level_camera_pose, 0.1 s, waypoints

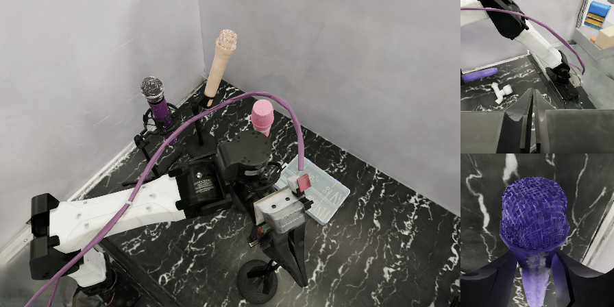R 524 799 -61, 8 99 8, 81 -2 -58, 37. L 108 454 42, 47 0 -88, -88 -2 -47, 0. Camera 853, 0 87 49, 100 0 0
R631700235508599508581498442037 L527614260547500412412498453000

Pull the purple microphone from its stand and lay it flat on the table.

R630703233503600506580501439000 L527613260548500412412498452000
